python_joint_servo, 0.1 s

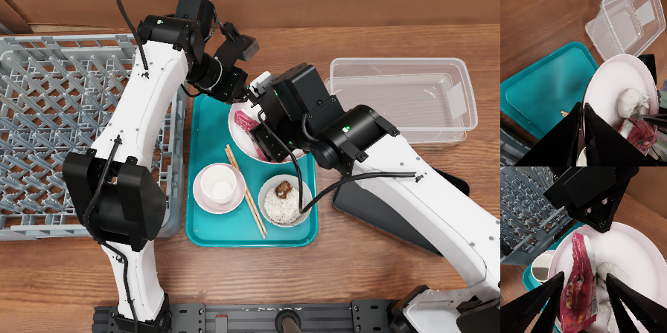R joints 35 94 80 -41 -6 -4, 347 20 203, 44 43 -79, 67 -74 -3, 52. L joints -14 124 118 -70 30 18, 439 60 174, 8 -54 -84, -60 -70 39, 5. Camera 65 39 788, 33 2 -94, -2 -100 -2
right.servo_j([0.619, 1.641, 1.402, -0.719, -0.113, -0.064])
right.gripper.move(0.052)
left.servo_j([-0.243, 2.163, 2.064, -1.227, 0.530, 0.312])
left.gripper.move(0.005)

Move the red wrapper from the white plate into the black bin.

right.servo_j([0.618, 1.651, 1.380, -0.675, -0.132, -0.048])
right.gripper.move(0.051)
left.gripper.move(0.000)
